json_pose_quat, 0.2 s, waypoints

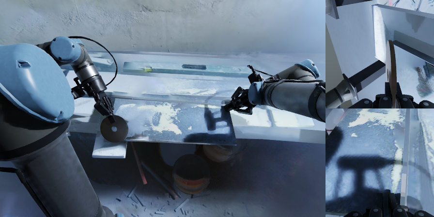R 534 -238 770, -11 76 -64, 99 14 0, 10. L 439 230 813, -64 -44 -63, 70 0 -71, 7. Camera 80 0 1477, 53 5 -85, 5 -100 -3
{"right": {"position": [0.534, -0.238, 0.770], "rotation": [0.321, -0.594, -0.683, -0.277], "gripper": 0.010}, "left": {"position": [0.439, 0.230, 0.813], "rotation": [0.119, -0.573, -0.699, 0.412], "gripper": 0.007}}

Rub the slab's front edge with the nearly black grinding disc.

{"right": {"position": [0.534, -0.239, 0.768], "rotation": [0.321, -0.596, -0.683, -0.274], "gripper": 0.011}, "left": {"position": [0.440, 0.243, 0.813], "rotation": [0.120, -0.574, -0.698, 0.410], "gripper": 0.000}}
